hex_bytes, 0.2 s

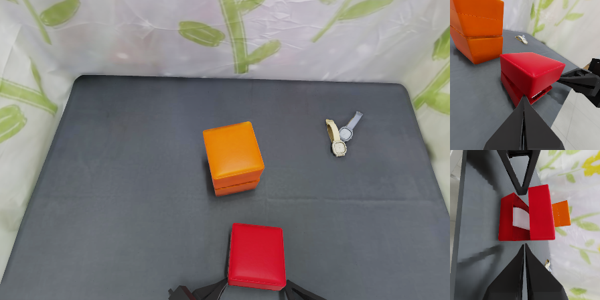R 123 496 -70, -55 37 74, 7 -87 49, 2. L 4 497 -62, 71 34 61, 70 -30 -65, 0. Base. Camera 552, 0 92 39, 100 -1 0

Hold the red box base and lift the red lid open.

86F7D582880080580AFFF7C37E58258097F57FDFFF800800800
